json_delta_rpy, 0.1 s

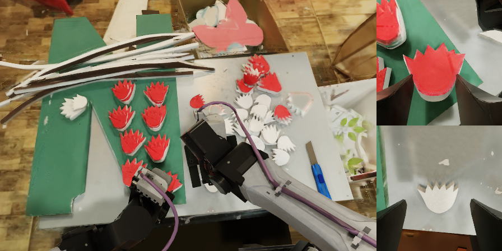R 229 -112 42, 34 6 -94, 14 -99 -1, 74. L 196 17 52, 71 -50 -50, -58 -82 0, 47. Camera 105 -42 700, 36 -2 -93, -7 -100 0

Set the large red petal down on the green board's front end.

{"right": {"position": {"x": 0.1, "y": 0.1, "z": -7.3}, "rotation": {"roll": -0.1, "pitch": 0.1, "yaw": 0.2}, "grip": 0.84}, "left": {"position": {"x": 0.7, "y": 0.2, "z": -4.5}, "rotation": {"roll": -0.3, "pitch": -0.2, "yaw": 0.0}, "grip": 0.46}}
